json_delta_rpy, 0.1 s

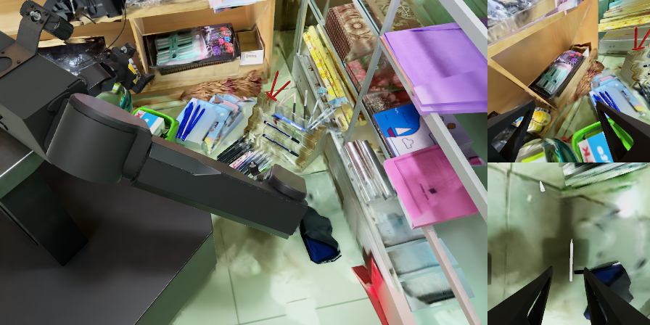R 359 -309 66, 6 14 -99, 89 -45 -1, 49. L 435 230 291, 92 1 -39, -12 -94 -30, 99. Camera -190 -631 1181, 47 34 -81, 59 -81 0

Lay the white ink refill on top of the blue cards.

{"right": {"position": {"x": -0.4, "y": 0.7, "z": -0.2}, "grip": 0.50}}
